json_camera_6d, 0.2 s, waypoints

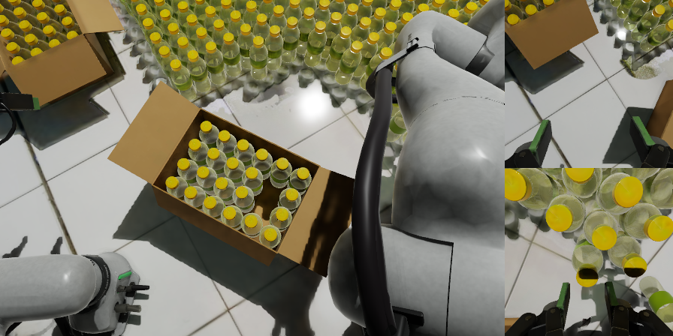R 413 -154 787, 2 27 96, 88 46 -15, 45. L -470 -125 630, 6 -17 98, 100 -3 -6, 90. Camera 925, -3 -28 -96
{"right": {"position": [0.413, -0.154, 0.787], "rotation": [0.479, -0.848, 0.227, 0.878, 0.456, -0.147], "gripper": 0.045}, "left": {"position": [-0.470, -0.125, 0.630], "rotation": [-0.040, -0.985, -0.169, 0.998, -0.030, -0.062], "gripper": 0.090}}

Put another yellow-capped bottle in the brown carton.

{"right": {"position": [0.414, -0.156, 0.791], "rotation": [0.467, -0.851, 0.242, 0.884, 0.439, -0.163], "gripper": 0.045}, "left": {"position": [-0.470, -0.125, 0.630], "rotation": [-0.040, -0.985, -0.169, 0.998, -0.030, -0.062], "gripper": 0.090}}
